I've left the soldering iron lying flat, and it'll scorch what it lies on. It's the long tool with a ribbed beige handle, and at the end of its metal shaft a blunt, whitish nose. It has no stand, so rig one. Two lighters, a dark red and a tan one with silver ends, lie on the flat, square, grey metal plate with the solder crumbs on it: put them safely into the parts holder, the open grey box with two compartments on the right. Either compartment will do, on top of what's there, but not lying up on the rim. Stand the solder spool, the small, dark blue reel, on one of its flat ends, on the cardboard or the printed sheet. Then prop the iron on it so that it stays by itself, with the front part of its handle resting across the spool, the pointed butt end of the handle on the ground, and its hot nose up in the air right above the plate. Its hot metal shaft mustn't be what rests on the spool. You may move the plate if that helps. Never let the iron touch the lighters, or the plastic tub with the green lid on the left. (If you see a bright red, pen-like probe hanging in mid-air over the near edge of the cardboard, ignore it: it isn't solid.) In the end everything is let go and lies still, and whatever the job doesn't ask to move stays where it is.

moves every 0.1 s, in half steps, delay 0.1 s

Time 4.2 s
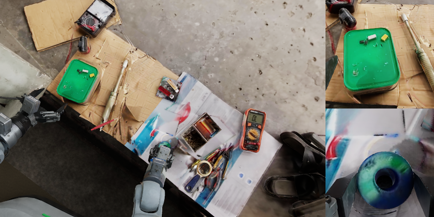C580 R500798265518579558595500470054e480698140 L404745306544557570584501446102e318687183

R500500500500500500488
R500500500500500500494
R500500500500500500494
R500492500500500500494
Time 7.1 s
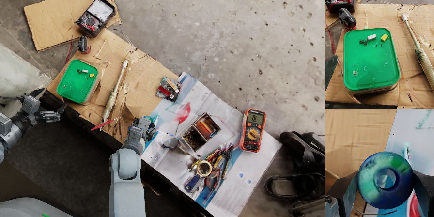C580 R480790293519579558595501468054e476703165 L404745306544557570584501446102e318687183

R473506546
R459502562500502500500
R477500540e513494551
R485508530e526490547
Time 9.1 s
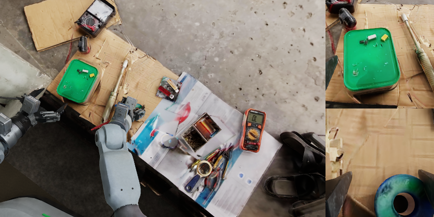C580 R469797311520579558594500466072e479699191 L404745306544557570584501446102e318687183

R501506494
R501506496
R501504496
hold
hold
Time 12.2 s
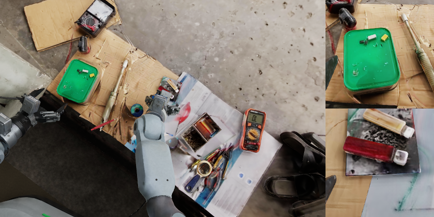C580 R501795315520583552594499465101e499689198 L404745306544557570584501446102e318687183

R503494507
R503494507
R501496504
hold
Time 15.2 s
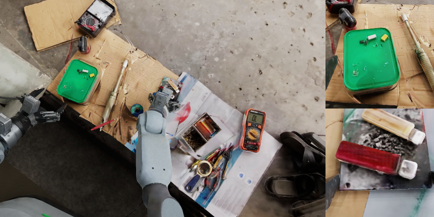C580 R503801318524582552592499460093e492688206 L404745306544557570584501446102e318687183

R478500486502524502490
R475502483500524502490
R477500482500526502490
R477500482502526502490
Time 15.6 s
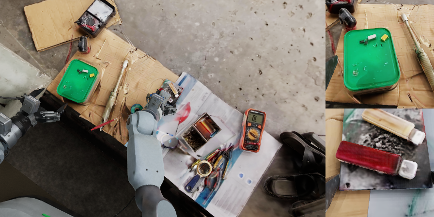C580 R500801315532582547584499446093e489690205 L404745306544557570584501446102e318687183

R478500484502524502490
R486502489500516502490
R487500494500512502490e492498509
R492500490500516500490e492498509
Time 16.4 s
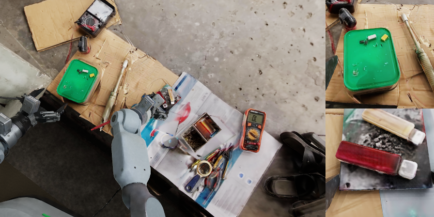C580 R496801310542582538568499427093e482692206 L404745306544557570584501446102e318687183

R494502499
hold
hold
hold
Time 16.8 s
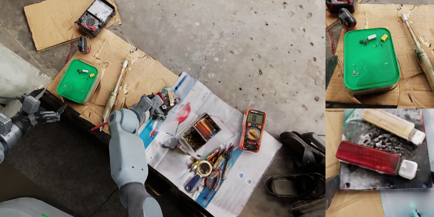C580 R495801310542582538567500426093e480692206 L404745306544557570584501446102e318687183

hold
R500500500500500500514
R500500500500500500510
R498500500500500502508
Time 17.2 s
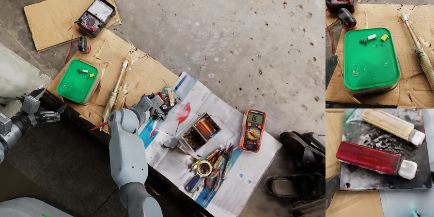C580 R495801310543582538567499426099e480692206 L404745306544557570584501446102e318687183

hold
hold
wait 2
R500488500
R500476500
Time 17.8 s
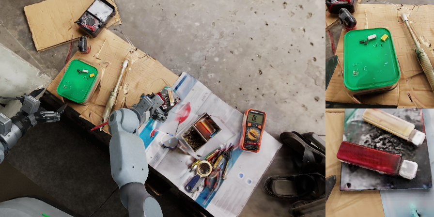C580 R495800310542583538567500426101e482692205 L404745306544557570584501446102e318687183

R500462500500500500470
R496454501500500500470
R495458503502500500460
R495468503502498500460e527494495
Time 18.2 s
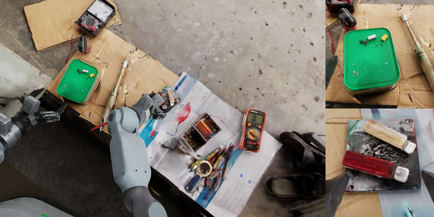C580 R495793310542582538567500426067e485692203 L404745306544557570584501446102e318687183

R498486500500498500469e520492500
R503490505500498498484
R499494504500500500495
hold
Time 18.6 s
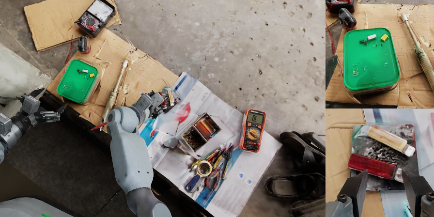C580 R495791310542583538568500426037e488691203 L404745306544557570584501446102e318687183

hold
hold
R501498506502500498500e500500500
R505494515506496499500e500500498
R509488530511490498500e503502494
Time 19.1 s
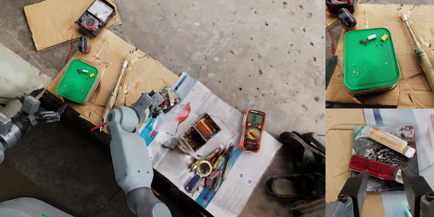C580 R496790313541581542569502428037e488691202 L404745306544557570584501446102e318687183

R515484539513486496500e506502491
R517480550517482497500e506502491
R519476554519478495500e508502487
R521472553518474493500e511502486
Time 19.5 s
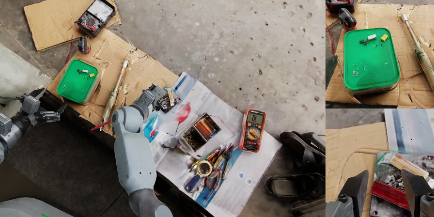C580 R498785323537574556578507438037e489692201 L404745306544557570584501446102e318687183

R515472551518468493500e509504483
R509470550518466493500e511504482
R507476538514464492500e512504480
R501480527512460492500e512502480
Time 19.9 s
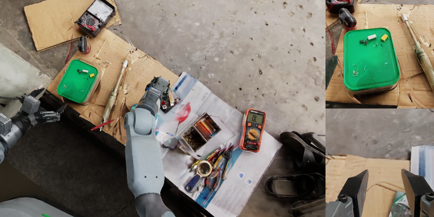C580 R499776336522563575594508466037e492692197 L404745306544557570584501446102e318687183

R500486514508460491500e514502478
R498498498502460490500e514502478
R493506484497458491500e512502480
R495518471494460491500e512502478
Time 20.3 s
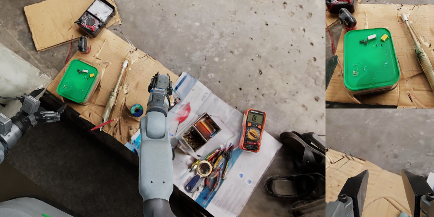C580 R497775337504560580600502494037e494692194 L404745306544557570584501446102e318687183

R500528457489462492500e512502480
R498534445487464494500e512502480
R505536436485468495500e512500480
R508540430483472495500e511500482
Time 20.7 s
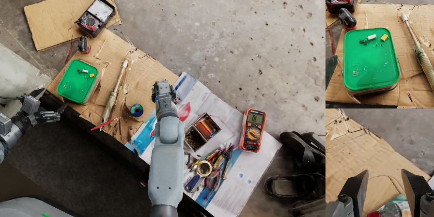C580 R496781325484568572597497524037e497692190 L404745306544557570584501446102e318687183

R512538431480476496500e509500485
R512536431480478496500e506500487
R515530438484482499500e506500487
R514526446486488500500e506500489
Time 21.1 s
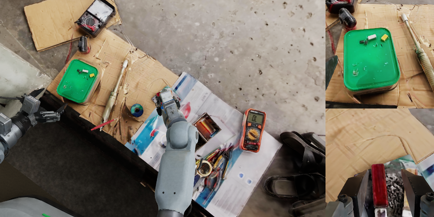C580 R498787313476577559592498539037e498692187 L404745306544557570584501446102e318687183

R512520457488492498500e504500491
R505512474494496499500e501500494
R500504490e500500498
R501504494
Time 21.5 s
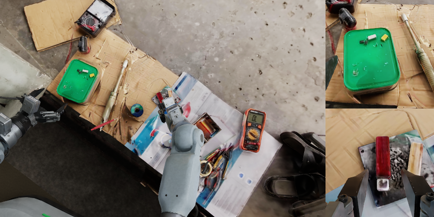C580 R499789309475579556591499542037e499692187 L404745306544557570584501446102e318687183

hold
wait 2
R495516507
R491530517
R486538524
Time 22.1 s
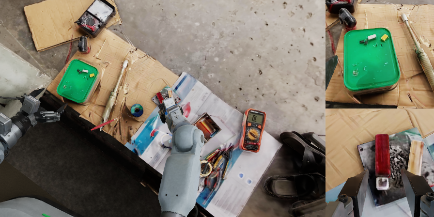C580 R498793311475579556591499542037e497692190 L404745306544557570584501446102e318687183

R487540526
R493534519
R496524511
R501512504498502500464
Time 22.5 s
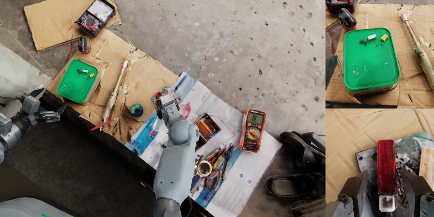C580 R496798314475579556591500542037e494691197 L404745306544557570584501446102e318687183

R502504502498502500464
R500500502500500500475
R500498502500500500483
R500500502500500500483
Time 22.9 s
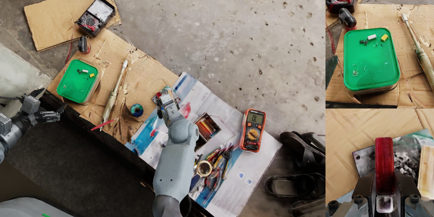C580 R496799314475579556591500541019e494691197 L404745306544557570584501446102e318687183

R500500502500500500483
R500484502
R500470500
R500454502
R498448500e528498466
R496450501e527496472
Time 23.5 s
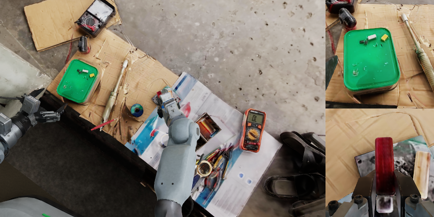C580 R496791314475579556591501540019e496691194 L404745306544557570584501446102e318687183

R498460500
R494480501
R496494499
R496502497
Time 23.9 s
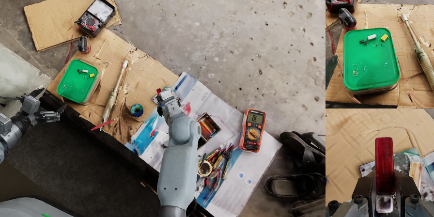C580 R496786315475579556591499541019e499691191 L404745306544557570584501446102e318687183

R496502497
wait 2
R496498497e498502498
R491492496502496498490e495506493
R484482497505490497490e488510486
R478474496507486495490e481516480
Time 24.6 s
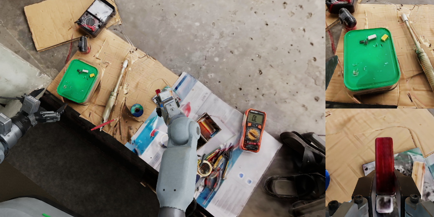C580 R495784313474579555589497546019e497693188 L404745306544557570584501446102e318687183

R479464494509486494490e476520473
R486460487508486491490e472522464
R502458480508488487490e468524462
R521456473507490483490e463524457
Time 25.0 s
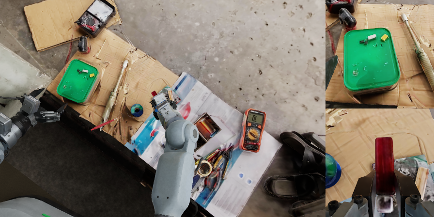C580 R493778310475579556584488554019e493696183 L404745306544557570584501446102e318687183

R540458460504492480490e462522453
R560458450502496478490e462520453
R578462437500500476490e462518449
R589468424497504473490e462516451
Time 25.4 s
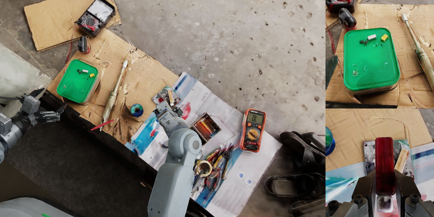C580 R505771299486583555578475558019e486700174 L404745306544557570584501446102e318687183

R594470415493506472490e464512453
R591472413490508476490e467510459
R587474414490510478490e470506464
R575476424491510482490e475504469
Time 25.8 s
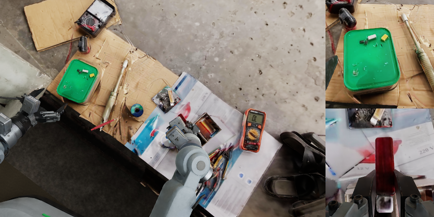C580 R524767281505587548575465556019e479702165 L404745306544557570584501446102e318687183

R556482439492508486490e482504478
R535488464496506491490e488502488
R511494486e495500495
hold
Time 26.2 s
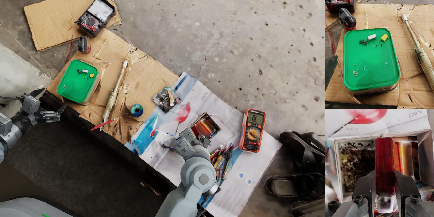C580 R532764273513589545575462555019e477702162 L404745306544557570584501446102e318687183

hold
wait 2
R496516499
R490532498500504500490
R489546496e509496485
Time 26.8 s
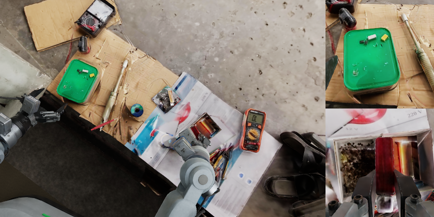C580 R531767273513588545576461553019e477702161 L404745306544557570584501446102e318687183

R491546494e522494482
R501540492
R499526496
R498520500
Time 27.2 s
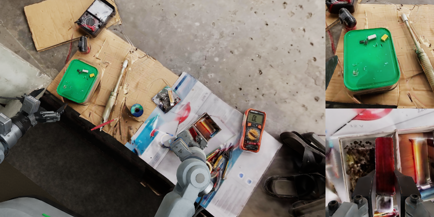C580 R530774272514589544576462553019e478702159 L404745306544557570584501446102e318687183

R498518502e519496493
R498520502e524494492
R504518499
R502514500
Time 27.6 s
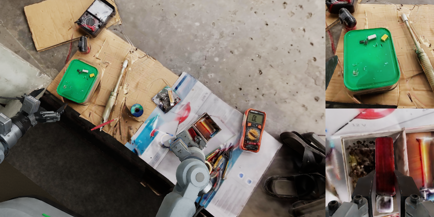C580 R530777272514589544576462553019e480701158 L404745306544557570584501446102e318687183

R503512505
R503514505
R501510504500500500514e514496500
R499504504500500500509e514496499
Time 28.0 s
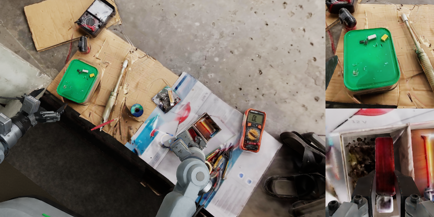C580 R530779272513589544576462553020e480701159 L404745306544557570584501446102e318687183

R504498503500500500507
R504500503
hold
hold
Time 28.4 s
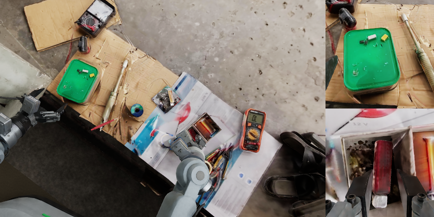C580 R530779273513589544576463553027e482701159 L404745306544557570584501446102e318687183

hold
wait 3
R500478500
R498458502
R491446517503504505500
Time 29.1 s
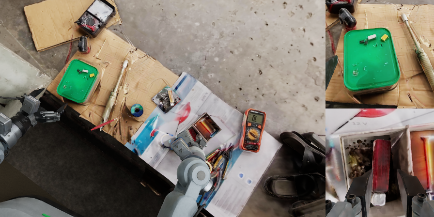C580 R530774273513589544577463552027e482701160 L404745306544557570584501446102e318687183

R485448530504506509500
R475462550505510515505
R466478565509514520505
R471492550507512518500
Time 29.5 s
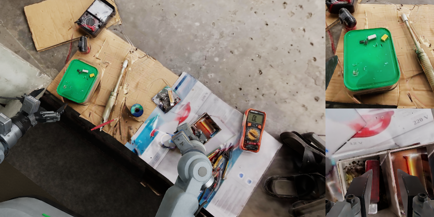C580 R524768283506588547584470545031e481701166 L404745306544557570584501446102e318687183

R474508544505512517500
R472516554505514519500
R465516557504514521500
R470526552505514519505
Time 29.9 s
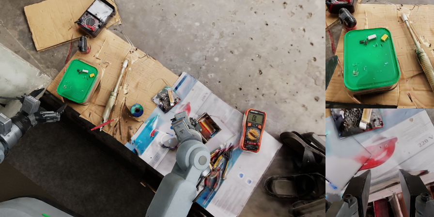C580 R519771293499586550591480536032e477702175 L404745306544557570584501446102e318687183

R475538550505514519505
R469542547505512519500e497494540
R472544544505510517500e504494535
R478548535502508513500
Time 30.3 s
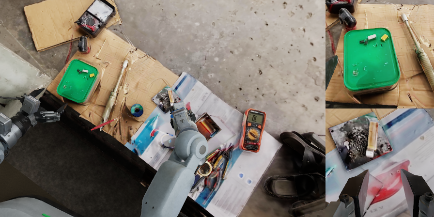C580 R514779302493584554595489528035e475701184 L404745306544557570584501446102e318687183

R476544530502508513500
R481532525502506511500
R491520515501504506500e517494509
R492516513501504506500e522494504
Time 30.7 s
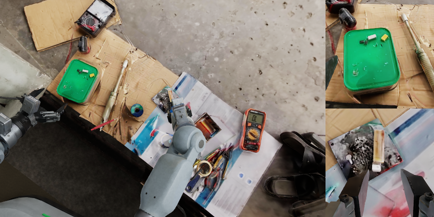C580 R510784307490582556597495524035e475700188 L404745306544557570584501446102e318687183

R494520509
R490518510499502504500
R490514510
R492510511501502504500e516496503
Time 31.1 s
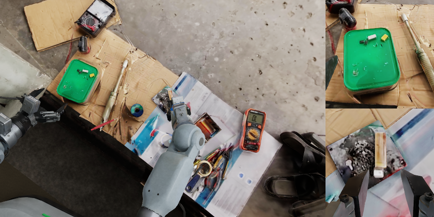C580 R509787309489582556597497523035e478699190 L404745306544557570584501446102e318687183

R492512509501504504500e520496502
R497514506
R493512505500500502500
R495504505
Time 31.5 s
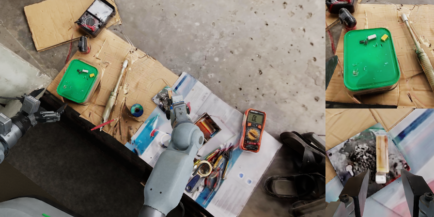C580 R509789311488581557598499521035e480699191 L404745306544557570584501446102e318687183

R496502501
hold
hold
R496514511
R493528519
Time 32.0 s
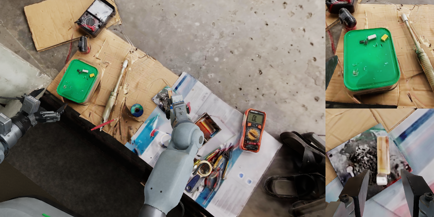C580 R508791312488581557598499521035e480697194 L404745306544557570584501446102e318687183

R490538525
R491544527
R492534521e520480538
R494524511e520484522
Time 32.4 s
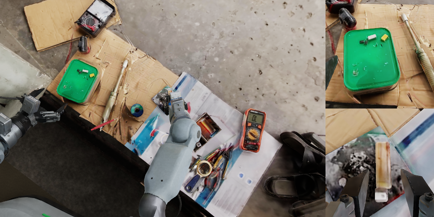C580 R506797317488581558598500520035e481695200 L404745306544557570584501446102e318687183

R500514500496500497465
R501506496498500500465
R498500500500500500476
R498500500500500500485
